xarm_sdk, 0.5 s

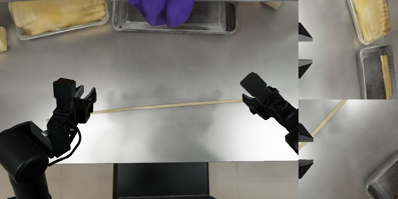R 353 -296 137, 47 10 -88, 66 -69 28, 31. L 354 235 176, 70 -11 -71, -19 -98 -3, 31. Camera 193 2 917, 18 4 -98, 0 -100 -4
right.set_servo_cartesian([352.8, -295.8, 137.0, 162.5, -23.0, 50.8])
right.set_gripper_position(248)
left.set_servo_cartesian([353.6, 234.6, 176.2, -177.7, -45.1, -12.3])
left.set_gripper_position(248)

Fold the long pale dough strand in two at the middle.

right.set_servo_cartesian([349.9, -367.0, 87.6, 172.7, -3.4, 77.5])
right.set_gripper_position(241)
left.set_servo_cartesian([236.1, 259.0, 155.5, -179.7, -12.4, -11.6])
left.set_gripper_position(237)
